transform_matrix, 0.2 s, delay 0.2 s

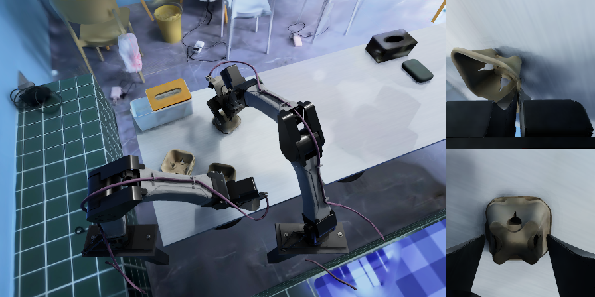R 463 -35 49, 38 36 -85, 67 -74 -2, 86. L 154 -4 40, 43 -13 -89, -88 17 -45, 1. Camera -142 -7 858, 49 -2 -87, -1 -100 1
right matrix: 0.639 0.669 0.380 0.463 0.564 -0.743 0.360 -0.035 0.524 -0.016 -0.852 0.049; gripper: 0.086
left matrix: -0.210 -0.877 0.432 0.154 -0.977 0.168 -0.134 -0.004 0.045 -0.450 -0.892 0.040; gripper: 0.001

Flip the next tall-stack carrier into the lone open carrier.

right matrix: 0.638 0.669 0.382 0.464 0.564 -0.743 0.361 -0.035 0.525 -0.015 -0.851 0.049; gripper: 0.050
left matrix: -0.211 -0.877 0.432 0.154 -0.976 0.169 -0.134 -0.004 0.044 -0.450 -0.892 0.040; gripper: 0.016
